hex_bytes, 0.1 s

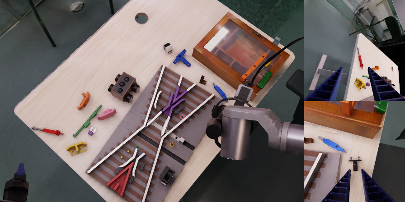R 255 993 305, 21 85 47, 91 0 -41, 26. L -365 909 112, -27 57 78, 31 -71 63, 56. Camera 1024, 0 94 34, 100 0 0

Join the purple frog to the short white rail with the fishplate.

8017F18228178197FAC0780080080080080080075B
